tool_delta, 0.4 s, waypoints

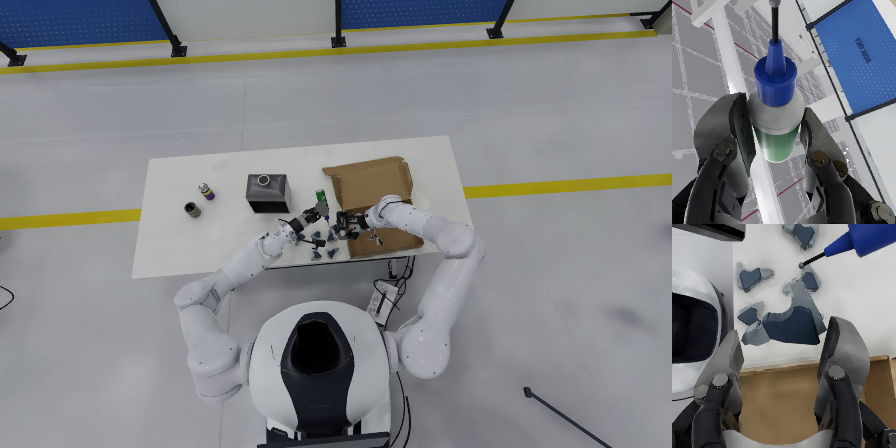R 9 1187 455, -74 67 -5, -6 0 100, 61. L -55 1116 527, 79 -1 62, -32 85 42, 36. Camera 1335, -1 93 38, 100 1 0

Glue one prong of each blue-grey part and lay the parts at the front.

R500500500501499499488 L507500501500500500487
